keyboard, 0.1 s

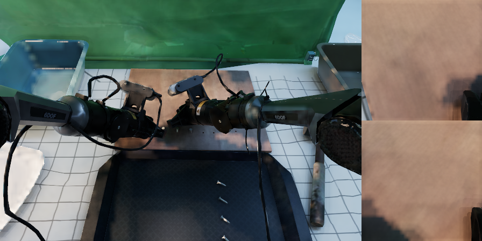R 15 512 498, -42 65 64, 83 -1 55, 0. L -73 502 438, 24 75 62, 93 1 -38, 6. Camera 531, 2 74 67, 100 -3 0

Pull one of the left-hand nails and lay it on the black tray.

L> a1 r3 s1 x6
